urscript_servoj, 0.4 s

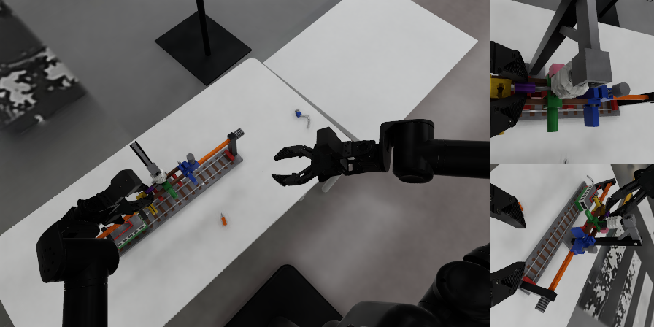R joints 116 -74 -92 -135 -75 14 7, 414 -277 268, 65 50 -57, 61 -80 -1, 45. L joints -65 22 -63 -64 5 24 -63, 632 31 213, 19 -55 -82, -97 5 -26, 13. Camera 242 6 1053, 28 -27 -92, -69 -72 0
servoj([2.0251, -1.2980, -1.6112, -2.3484, -1.3083, 0.2426, 0.1263]) # right
rq_move(118) # right
servoj([-1.1303, 0.3799, -1.1074, -1.1091, 0.0836, 0.4166, -1.0925]) # left
rq_move(215) # left

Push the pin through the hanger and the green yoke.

rq_move(117) # right
servoj([-1.1443, 0.3716, -1.1235, -1.1357, 0.0666, 0.4798, -1.0890]) # left
rq_move(255) # left
